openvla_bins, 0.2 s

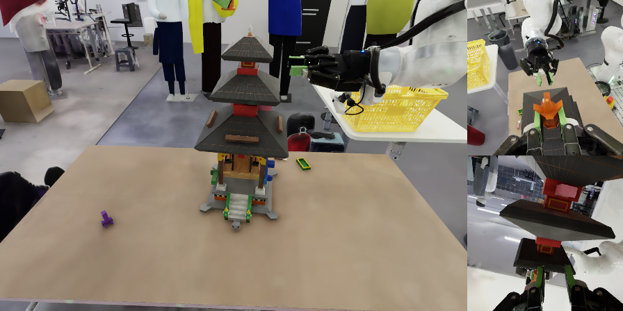R 141 -208 598, -100 -1 1, -2 80 -60, 30. L -18 -325 536, 85 48 20, -13 57 -81, 24. Camera 577, 2 -82 -57

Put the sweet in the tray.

131 133 132 145 125 119 88 145 131 131 129 128 128 0
